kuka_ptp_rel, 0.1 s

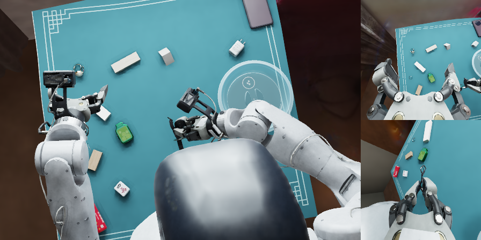R joints -66 -54 39 -97 -21 -11 40, 323 15 120, 13 82 -56, 63 -50 -59, 6. L joints 90 -85 -93 -125 78 -6 -64, 452 241 269, 78 -12 -61, -13 -99 3, 121. Camera 138 38 1380, 17 -3 -99, -17 -99 0

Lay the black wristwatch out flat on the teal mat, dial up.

R: PTP_REL {A1 0.89, A2 -1.31, A3 -0.27, A4 3.04, A5 -0.31, A6 -1.83, A7 -0.38}
R: GRIP(0.0)
